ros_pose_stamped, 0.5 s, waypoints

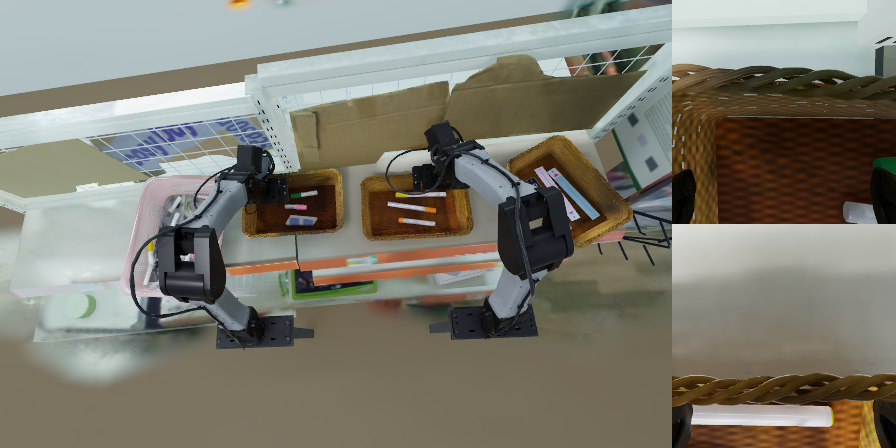R 380 -212 43, 21 1 -98, -2 -100 -1, 98. L 385 271 43, 31 1 -95, 3 -100 0, 98. Camera -24 -4 957, 31 8 -95, -4 -99 -10
right_pose: {position: {x: 0.3798, y: -0.2116, z: 0.0435}, orientation: {x: -0.995, y: 0.012, z: -0.104, w: 0.005}}
right_gripper: {position: 0.0982}
left_pose: {position: {x: 0.3848, y: 0.2714, z: 0.0431}, orientation: {x: -0.988, y: -0.015, z: -0.156, w: 0.001}}
left_gripper: {position: 0.0981}

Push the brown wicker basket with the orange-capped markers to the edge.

right_pose: {position: {x: 0.3925, y: -0.2221, z: 0.0429}, orientation: {x: -0.993, y: 0.010, z: -0.120, w: -0.003}}
left_pose: {position: {x: 0.3847, y: 0.2714, z: 0.0431}, orientation: {x: -0.988, y: -0.014, z: -0.156, w: 0.001}}
left_gripper: {position: 0.0982}
